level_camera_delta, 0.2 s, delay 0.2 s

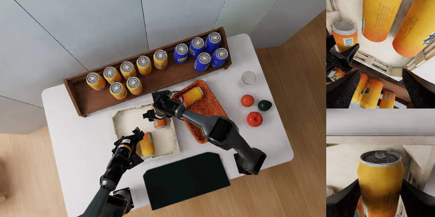R -21 1106 129, -11 99 -11, 97 14 21, 66. L -146 1020 35, 4 85 53, -81 34 -48, 76. Camera 1152, 0 99 15, 100 0 0

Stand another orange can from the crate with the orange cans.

R498454502503501505459 L488528418468524524499
